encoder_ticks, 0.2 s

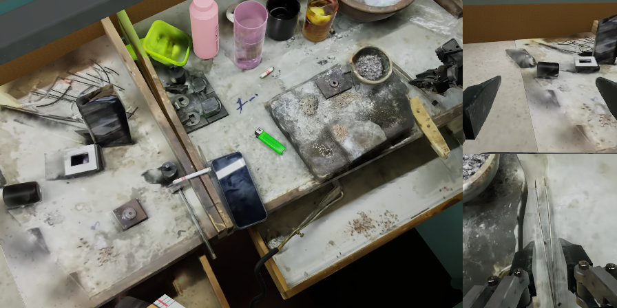R joints -132 -4 71 65 76 -19 -32, 499 -657 24, 57 11 -81, 19 -98 0, 25. L joints 96 -61 -71 -134 -41 33 23, 421 346 211, 94 -23 -27, -23 -97 2, 88. Camera 174 36 1046, 34 -19 -92, -50 -87 0
551,2003,2857,2783,2916,1833,1681,25,3144,1353,1241,528,1585,2420,2306,88

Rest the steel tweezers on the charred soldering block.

526,1978,2845,2767,2942,1850,1686,22,3144,1353,1241,528,1585,2420,2306,88
